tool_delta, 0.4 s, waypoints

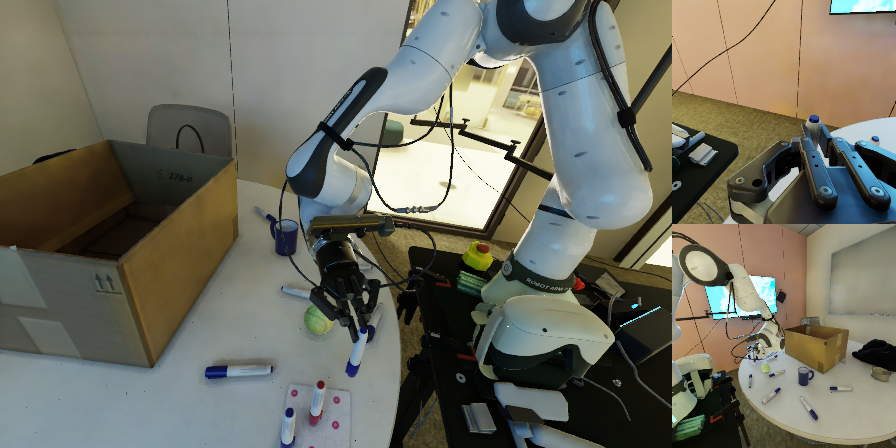R 88 368 273, 30 23 -93, -95 1 -30, 17. Camera 553, 7 53 85, 99 -14 0

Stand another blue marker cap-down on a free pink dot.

R443520514499499499483
